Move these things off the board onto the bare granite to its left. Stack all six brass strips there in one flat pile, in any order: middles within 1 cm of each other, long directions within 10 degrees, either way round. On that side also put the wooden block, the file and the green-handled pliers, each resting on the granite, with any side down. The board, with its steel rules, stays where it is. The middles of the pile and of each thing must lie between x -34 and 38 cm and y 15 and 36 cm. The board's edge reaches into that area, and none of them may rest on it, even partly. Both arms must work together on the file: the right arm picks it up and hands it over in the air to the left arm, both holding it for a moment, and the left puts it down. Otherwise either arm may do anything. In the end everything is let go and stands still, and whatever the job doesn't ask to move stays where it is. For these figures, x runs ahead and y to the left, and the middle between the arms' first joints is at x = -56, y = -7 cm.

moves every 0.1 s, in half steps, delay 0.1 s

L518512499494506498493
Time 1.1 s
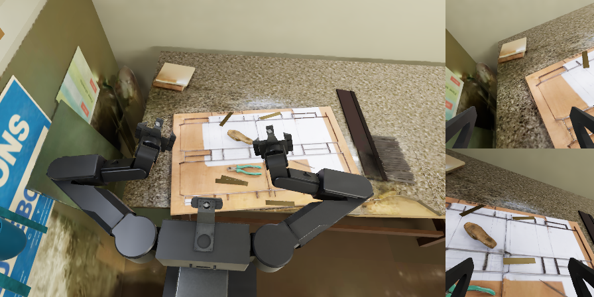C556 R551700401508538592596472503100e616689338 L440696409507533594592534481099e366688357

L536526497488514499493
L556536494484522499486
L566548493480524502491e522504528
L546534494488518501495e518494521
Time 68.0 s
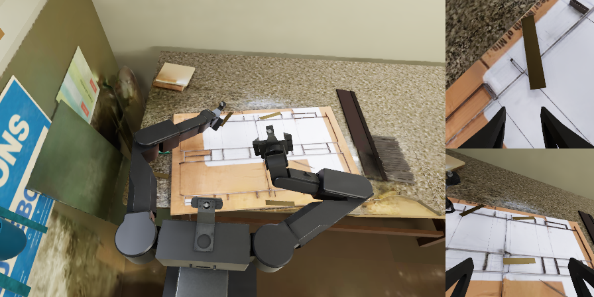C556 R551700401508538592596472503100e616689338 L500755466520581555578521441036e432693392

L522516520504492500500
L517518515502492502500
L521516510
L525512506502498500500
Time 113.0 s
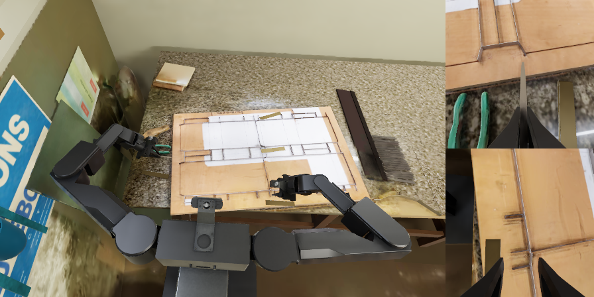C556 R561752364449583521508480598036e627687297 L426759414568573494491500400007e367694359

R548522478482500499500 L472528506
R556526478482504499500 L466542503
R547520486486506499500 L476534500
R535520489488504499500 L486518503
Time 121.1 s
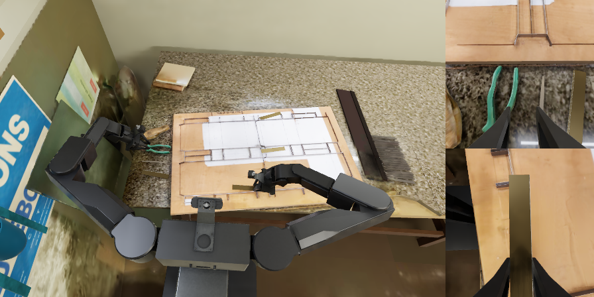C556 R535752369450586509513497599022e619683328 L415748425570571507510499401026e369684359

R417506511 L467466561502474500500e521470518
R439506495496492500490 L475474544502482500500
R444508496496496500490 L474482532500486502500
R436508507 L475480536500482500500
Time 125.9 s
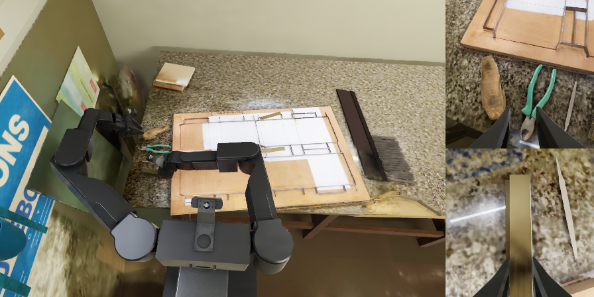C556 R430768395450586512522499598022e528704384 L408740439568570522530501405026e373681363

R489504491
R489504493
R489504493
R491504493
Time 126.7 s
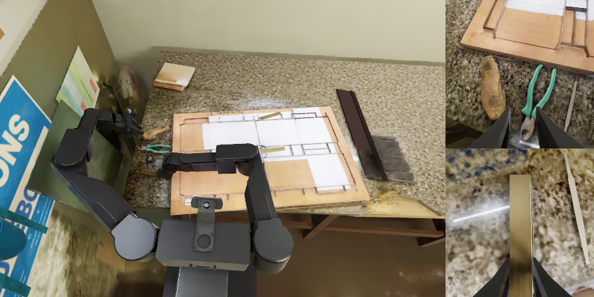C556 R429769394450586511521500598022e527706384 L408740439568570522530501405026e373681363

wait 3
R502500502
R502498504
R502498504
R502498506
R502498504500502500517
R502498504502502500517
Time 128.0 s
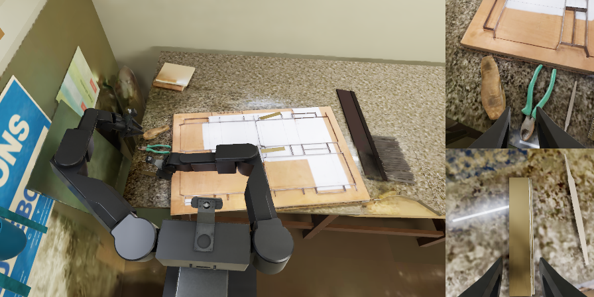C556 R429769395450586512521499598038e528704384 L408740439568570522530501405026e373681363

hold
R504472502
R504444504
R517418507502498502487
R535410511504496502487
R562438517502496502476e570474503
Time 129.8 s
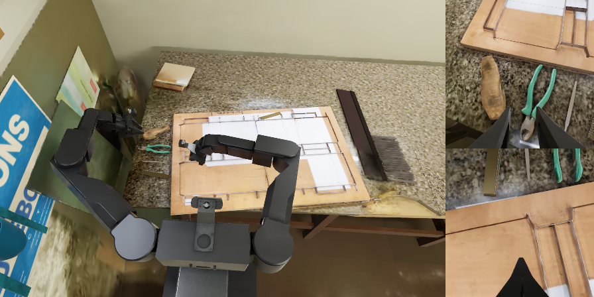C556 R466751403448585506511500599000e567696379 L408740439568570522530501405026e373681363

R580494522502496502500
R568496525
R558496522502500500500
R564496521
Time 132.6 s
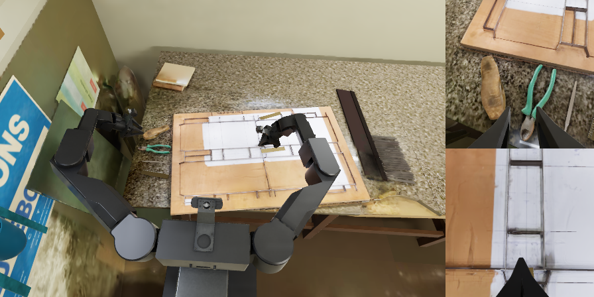C556 R552752423443582494490501600000e596693362 L408740439568570522530501405026e373681363

R566488523500498500500
R550484518
R535508511498496500500
R549530510498494500500e456472528
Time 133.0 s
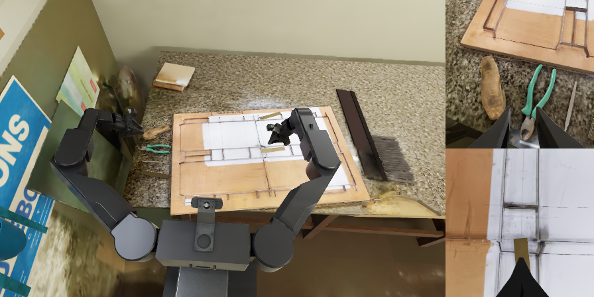C556 R563752427441580494488499599000e591686365 L408740439568570522530501405026e373681363

R553530508496496496500e452474530
R561520509497498488500
R543518513
R533522507
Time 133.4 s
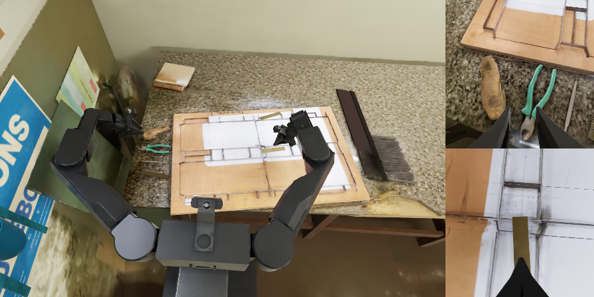C556 R571756428442581492486500599000e586685369 L408740439568570522530501405026e373681363

R527522506
R522526500498500498500
R518524501
R516518501
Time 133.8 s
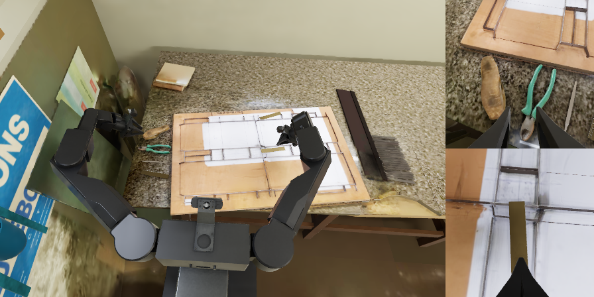C556 R575758429442581492486499599000e584687371 L408740439568570522530501405026e373681363

R514518501
R514518501498498496500
R514520501
R510516499
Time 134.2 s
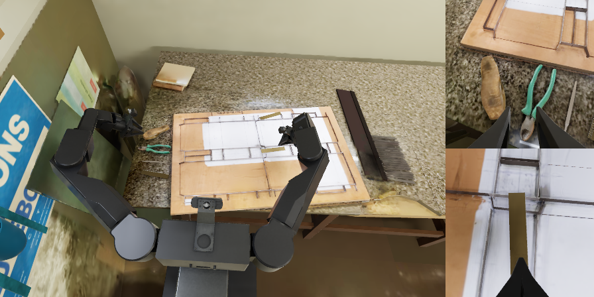C556 R577760430442581492485499599000e582689372 L408740439568570522530501405026e373681363

R506510498
R504506498
R504506498e502510500
R506506498
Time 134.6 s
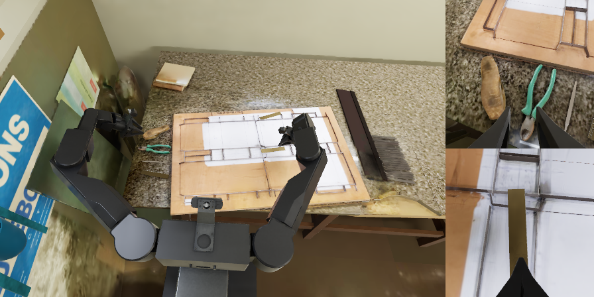C556 R578761430445583491484500599000e581689372 L408740439568570522530501405026e373681363

R494504500
R502504498
R504502500
hold
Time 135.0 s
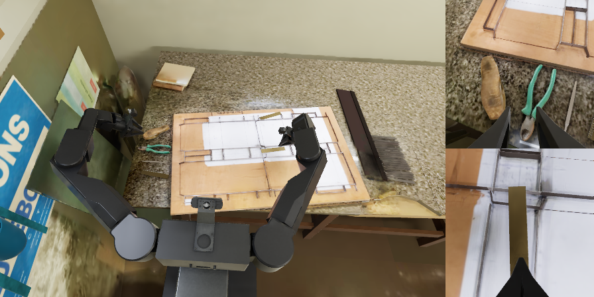C556 R577761430443582491485500599000e581690372 L408740439568570522530501405027e373681363

hold
hold
hold
hold
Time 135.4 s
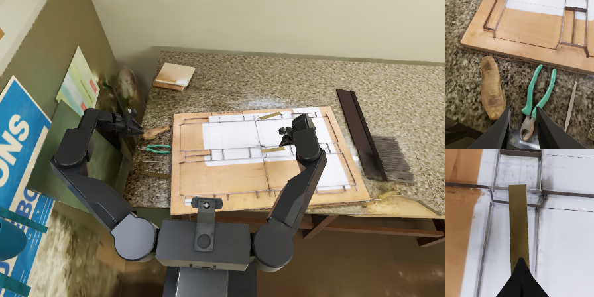C556 R578761430443582491485500599000e581690372 L408740439568570522530501405027e373681363

hold
hold
R502508500
R506518498498500500500
R504524498
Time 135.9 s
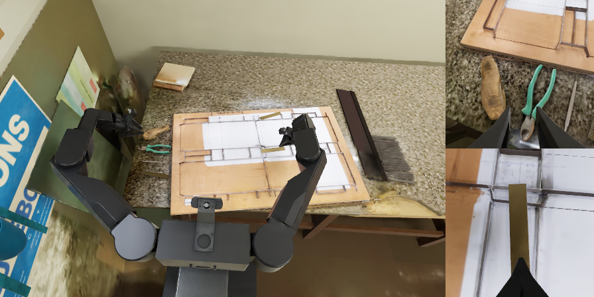C556 R578763430442581491485500599000e581692373 L408740439568570522530501405027e373681363

R502524500
R502516500
R502512500
R500510500
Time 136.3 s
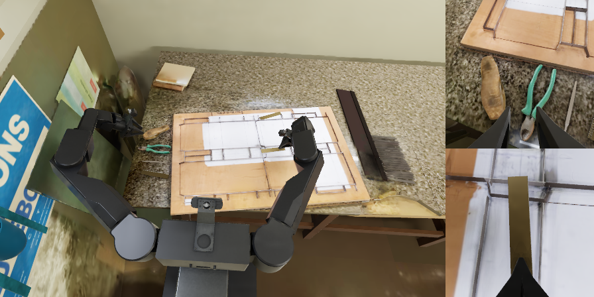C556 R579766430443581491486501599000e580694373 L408740439568570522530501405027e373681363

R498510500
R498510498
R498512498
R499510492
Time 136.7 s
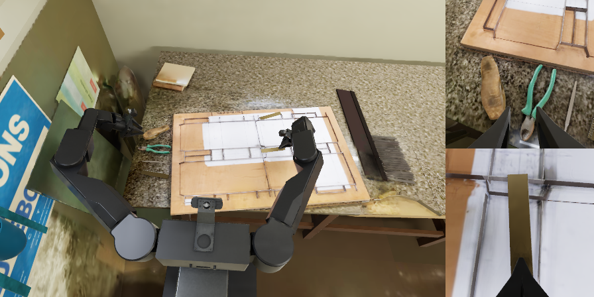C556 R579766430443582491486500599000e580694373 L408740439568570522530501405027e373681363

R499510488498502500500
R501510484
R498510480496502502500
R500510480
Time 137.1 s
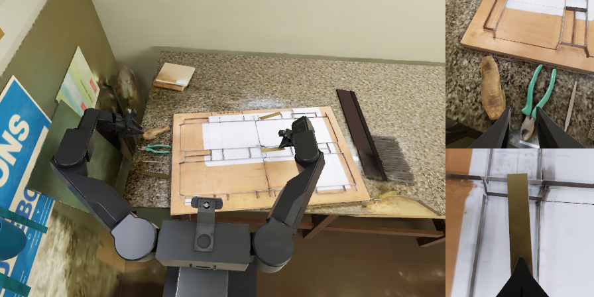C556 R578766430443582493488500599000e583693372 L408740439568570522530501405027e373681363

R500510480498502500500
R502510478e532500479
R502510476496502500500
R501510482
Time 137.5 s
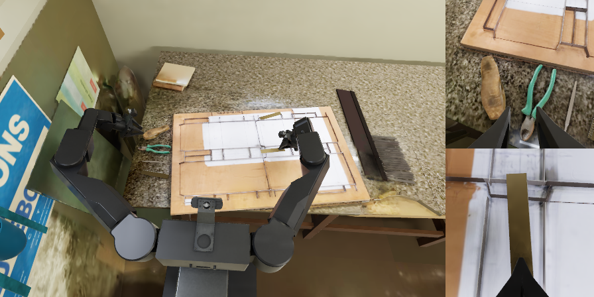C556 R578766428443582495490500599000e586692370 L408740439568570522530501405027e373681363

R501510486
R501506488
R503500490
R503492490
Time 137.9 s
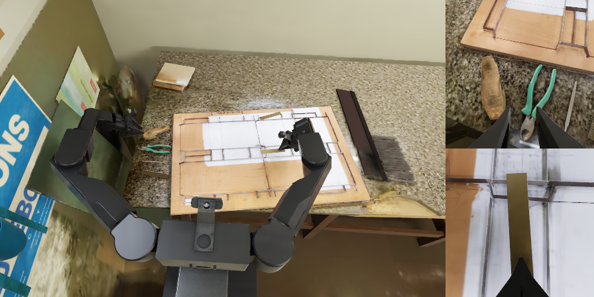C556 R578766428443582494490500600000e588692369 L408740439568570522530501405027e373681363

R505484492
R506476494500498500514
R508468497502500500510
R510472497502500500535
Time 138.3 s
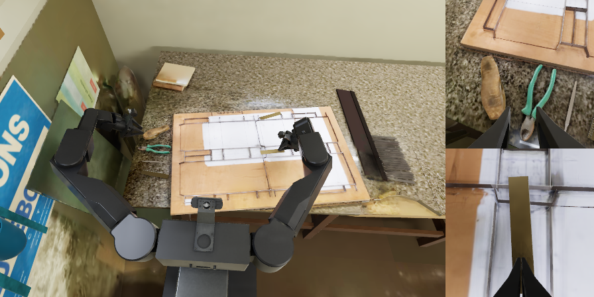C556 R577763427442581493490501599016e588691368 L408740439568570522530501405027e373681363

R510482497502500500526
R508492495500500498516
R508494497
R508492497
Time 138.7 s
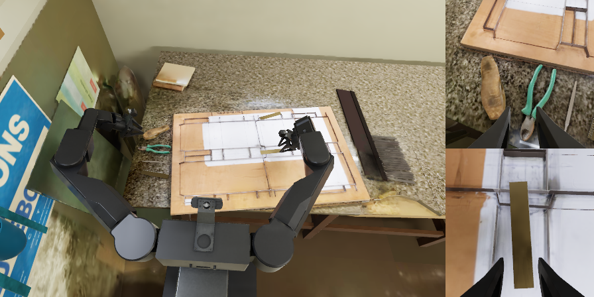C556 R578763426443582493490501599036e588690368 L408740439568570522530501405027e373681363

R508492497
R506492500
R504496500
hold
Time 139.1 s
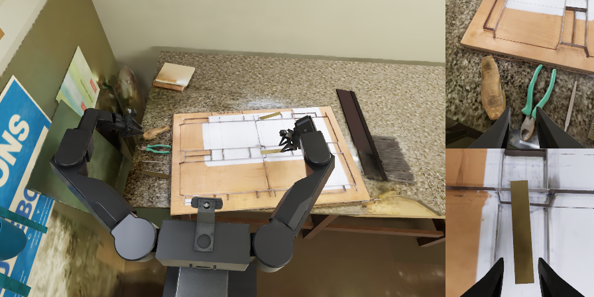C556 R578762426443582493490501599036e589689368 L408740439568570522530501405027e373681363

hold
hold
R488506501500494502500
R476512502500488502500
R478516500500490500500
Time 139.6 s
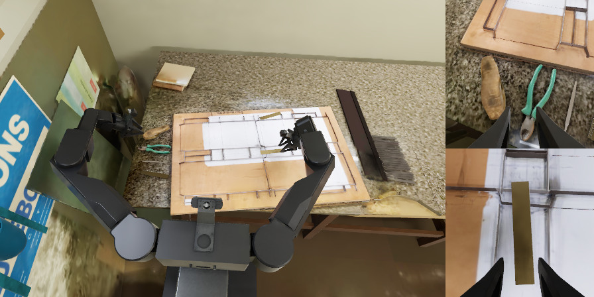C556 R578762426442581493488500599036e589689368 L408740439568570522530501405027e373681363

R478520500500492500500
R482524499
R484524499
R484524499
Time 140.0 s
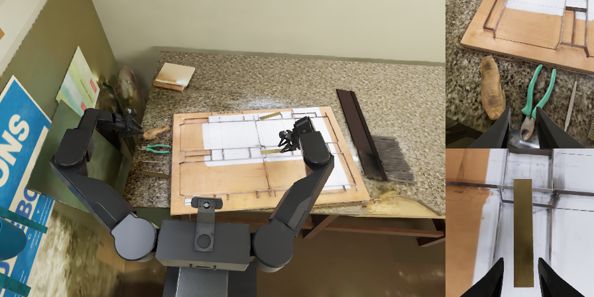C556 R578764426443582491485500599036e588690368 L408740439568570522530501405027e373681363

R482522503
R484522503
R486522503
R488520503
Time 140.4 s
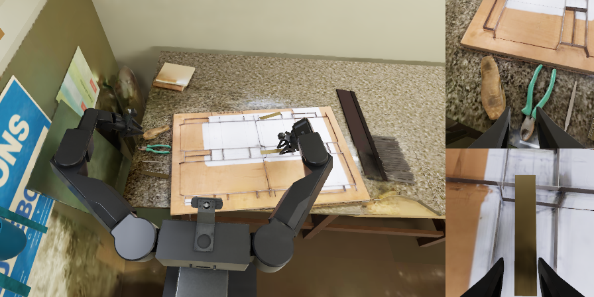C556 R577767426443582491484500599036e588692369 L408740439568570522530501405027e373681363

R488518503
R486516501
R486516501
R486516501498498500476
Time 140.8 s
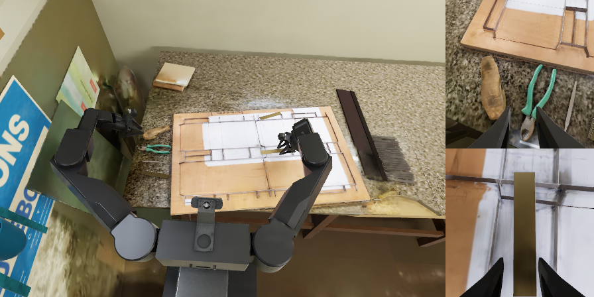C556 R577767426443582491485500599036e588692369 L408740439568570522530501405027e373681363

R486516499498498500476
R486516499498498500487
R488516497496498500491
R492514495496500500491
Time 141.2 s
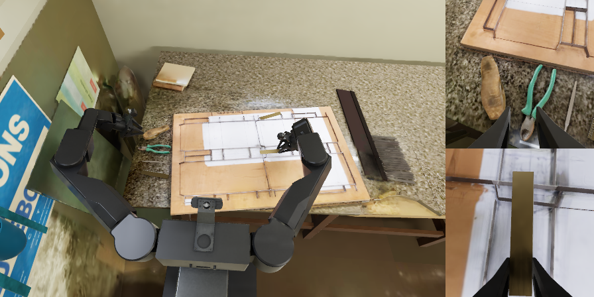C556 R576767427442581492485499599023e587692369 L408740439568570522530501405027e373681363

R496514494496500500491
R500514494
R501514492
R500512494
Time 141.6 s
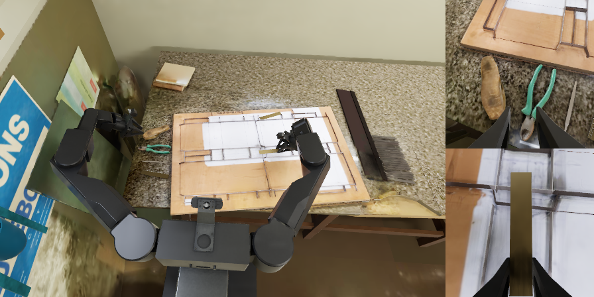C556 R576767427441581492485499599023e586693370 L408740439568570522530501405027e373681363

R502512494
R500512494
R500512494
R500512494
R502514494
R500512494
R500512494
R500512494
R500512494
R500512494
R499504492
R500494494
R502474494
R502454496
R504432500
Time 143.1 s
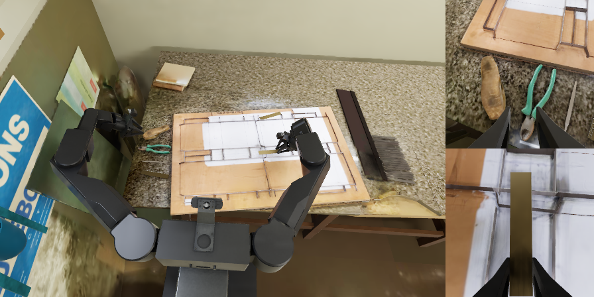C556 R574765425442581488484503599023e586690369 L408740439568570522530501405027e373681363

R505412508506500498490
R511432509506500500490
R514462505
R516486501
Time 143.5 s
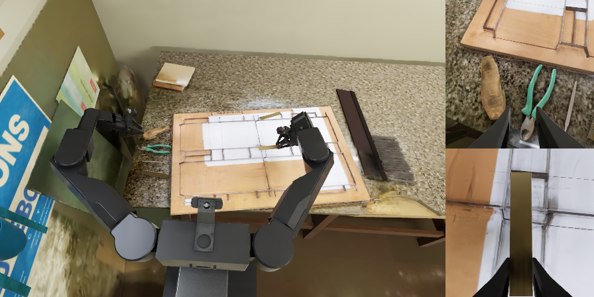C556 R574757426442581488483502598023e586686369 L408740439568570522530501405027e373681363

R510486501
R510486501
R510484503
R510486501
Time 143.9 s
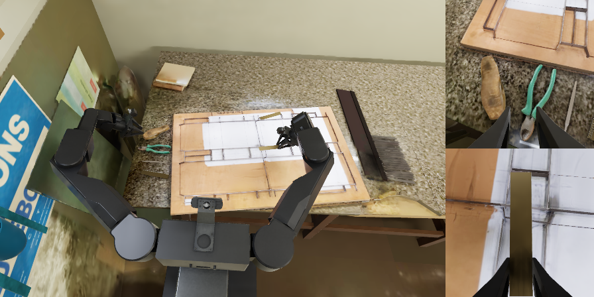C556 R574757426442581489483502599023e587685368 L408740439568570522530501405027e373681363

R508488501
R504490504
R500494502
hold
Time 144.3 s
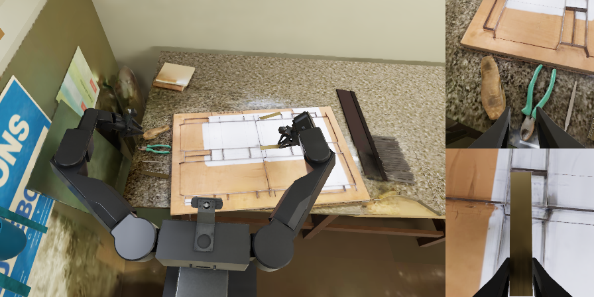C556 R575755426442581490484501599023e588685368 L408740439568570522530501405027e373681363

hold
R472492496502502498490
R445486490
R413476485503500510490
R411484485500500506490
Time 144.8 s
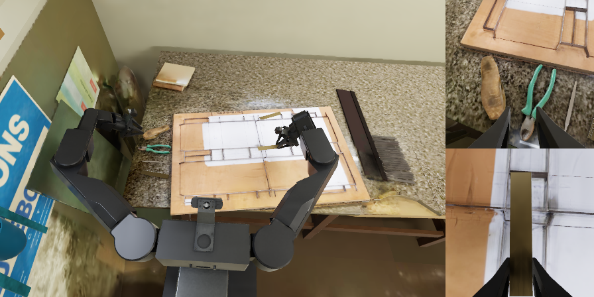C556 R569753425447584493487501599023e591685365 L408740439568570522530501405027e373681363

R414494481501502508490e523518484
R418504480500502506490e506492494
R448512476497504490490
R440502477498504496490
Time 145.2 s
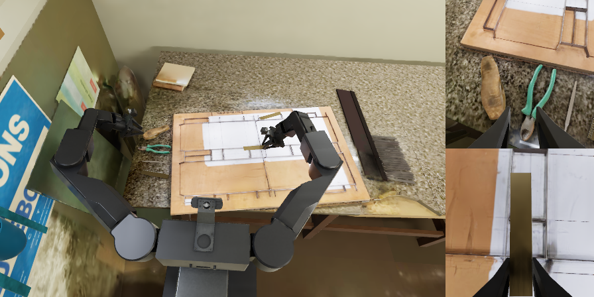C556 R551751423442582495491499600023e594685363 L408740439568570522530501405027e373681363

R458508477498500494490
R450508474
R436508479496502498490e483476507
R424504472496500496490e481476510
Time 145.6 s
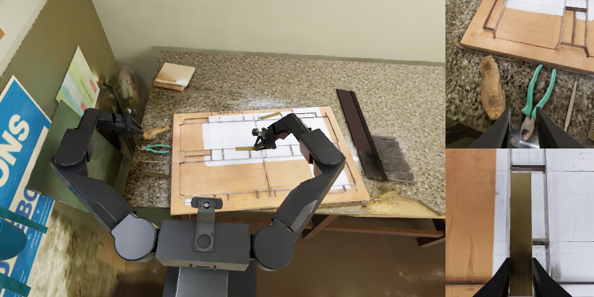C556 R540752420444583498496500600023e592680363 L408740439568570522530501405027e373681363

R440506477
R432506475498496500490
R426506480498500498490
R413502469498498498490
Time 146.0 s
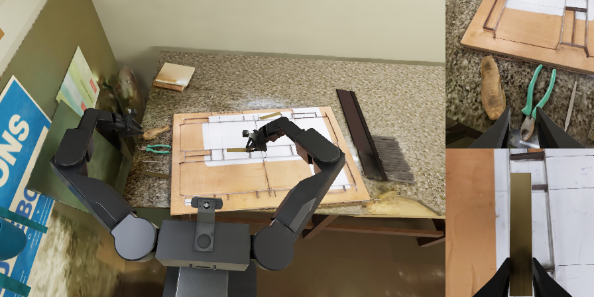C556 R529752418445584500499499600023e590678364 L408740439568570522530501405027e373681363

R430502475e491512511
R434504471496496498490e495520510
R420502478
R415506469496500500490
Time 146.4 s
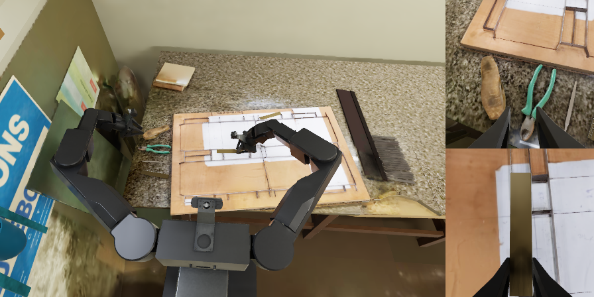C556 R520752416447585502501499600023e588677366 L408740439568570522530501405027e373681363

R426506472
R427506470496494500490
R428504478498502500490e475512520
R413504471e468514525
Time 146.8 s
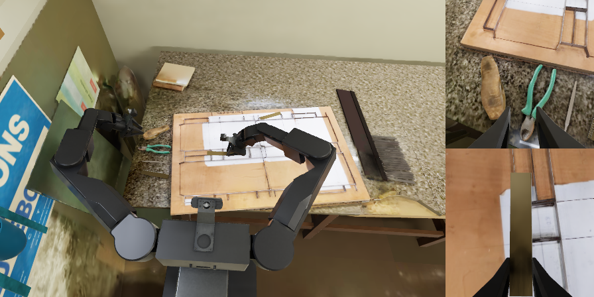C556 R508752414449586504504498600023e584677368 L408740439568570522530501405027e373681363

R423502468496496504490
R430508471494498500490
R426506474494502500490
R411506469
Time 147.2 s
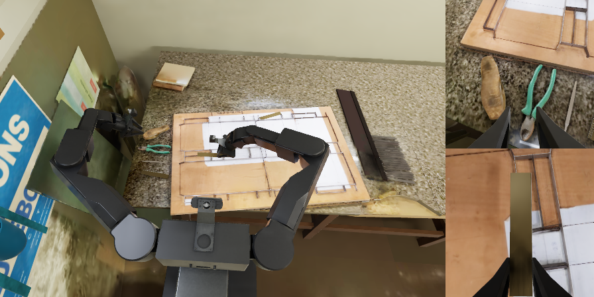C556 R493751411449586505507499600023e577677372 L408740439568570522530501405027e373681363

R427506468496496500490
R432506471
R426506474496502500490
R411506469496500500490
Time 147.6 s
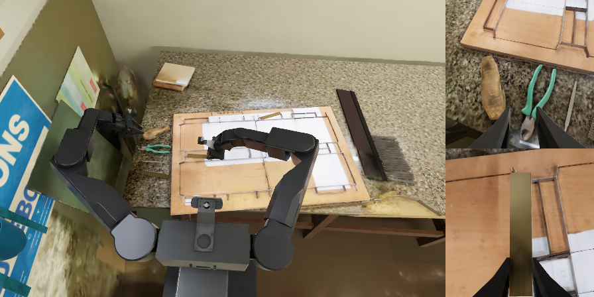C556 R481751408450586506510498600023e569677376 L408740439568570522530501405027e373681363

R429508465
R433508469496498500490e459520519
R428506474496504500490e453522520
R409504465494500502490
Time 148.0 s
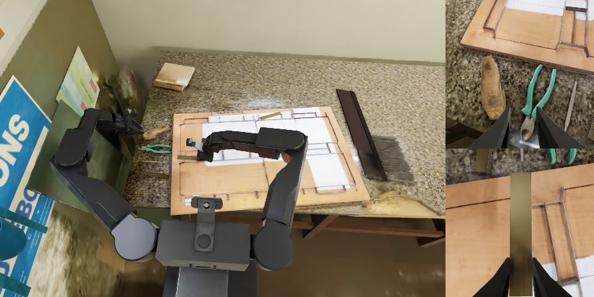C556 R469751406451587508513498599023e560678379 L408740439568570522530501405027e373681363

R427506466494496502490
R434506473496500500490
R430508477496504500490
R411506469496500500490
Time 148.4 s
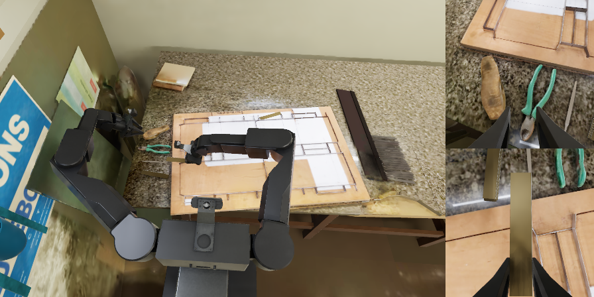C556 R459752403452587509514498599023e552679381 L408740439568570522530501405027e373681363

R430506473
R438516483496502500490
R435524487496508500490
R418530478496506500490e429544510
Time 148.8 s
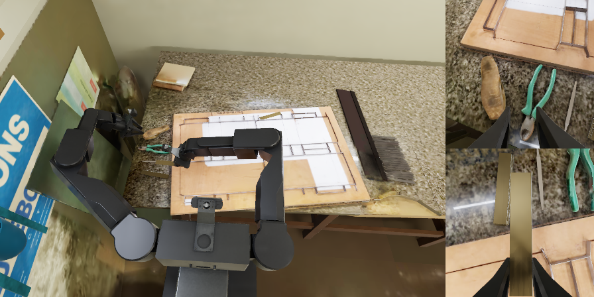C556 R447753401452587510517498598023e541681383 L408740439568570522530501405027e373681363

R434524471e446542508
R446530480
R458534495498504500490
R457540493
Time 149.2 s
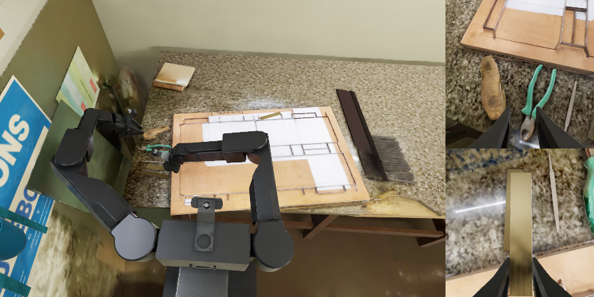C556 R437757397453588509518499598023e532687383 L408740439568570522530501405027e373681363

R461538483
R475532490e478538502
R486528497498504498490e488538503
R483526491494504502490
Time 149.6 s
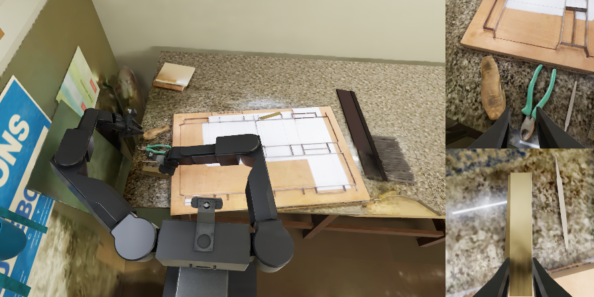C556 R433764396454588510519499598023e527692384 L408740439568570522530501405027e373681363

R481520489
R481518489
R485520491
R487522491
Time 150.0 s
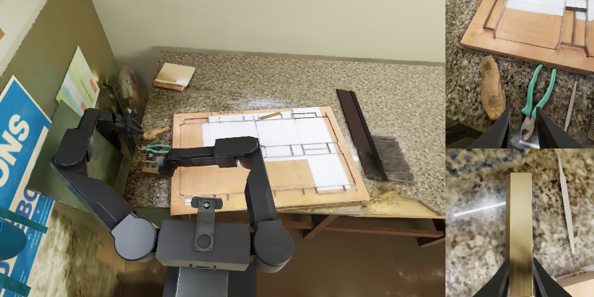C556 R431765396453588509519500598023e526696384 L408740439568570522530501405027e373681363

R487524491e492536501
R489520491e494532500
R487512487494502502490
R489500493
